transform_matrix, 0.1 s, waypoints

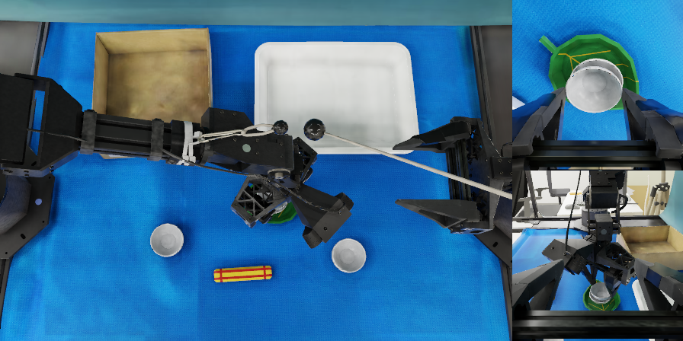R 2 -193 218, 2 100 1, 100 -2 -1, 70. L 15 -22 45, 0 0 -100, -74 68 0, 55. Camera -167 5 798, 28 0 -96, 2 -100 0
right matrix: 0.012 1.000 0.020 0.002 -0.007 -0.020 1.000 -0.193 1.000 -0.012 0.007 0.218; gripper: 0.070
left matrix: -0.676 -0.737 0.000 0.015 -0.737 0.676 -0.001 -0.022 0.001 -0.001 -1.000 0.045; gripper: 0.055

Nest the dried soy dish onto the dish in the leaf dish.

right matrix: 0.017 1.000 0.023 0.002 0.004 -0.023 1.000 -0.194 1.000 -0.017 -0.004 0.218
left matrix: -0.683 -0.730 -0.001 0.013 -0.730 0.683 -0.002 -0.021 0.002 -0.001 -1.000 0.045; gripper: 0.015
